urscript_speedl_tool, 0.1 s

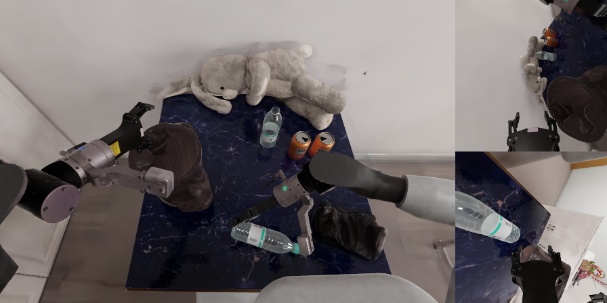R 40 679 189, -71 66 -25, -56 -74 -37, 70. L -181 437 346, 38 41 83, -9 91 -41, 70. Camera 823, 0 85 53, 100 0 0

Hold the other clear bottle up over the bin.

speedl(in_tool([0.165, -0.122, 0.023, 1.52, 0.82, -1.53]), a=5) # right
rq_move(0) # right
speedl(in_tool([0.000, 0.000, 0.000, 0.00, 0.00, 0.00]), a=5) # left
rq_move(0) # left
